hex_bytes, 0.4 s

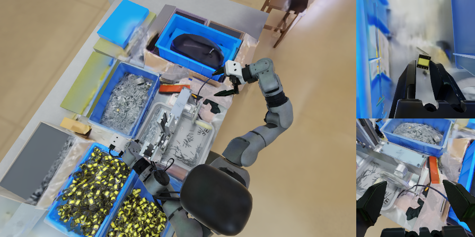R 146 590 302, -81 59 -3, -2 3 100, 82. L -252 832 87, -41 90 16, 49 6 87, 18. Camera 853, 0 96 27, 100 0 0

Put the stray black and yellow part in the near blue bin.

8008008008008008000008707C87047FA7D7817F01
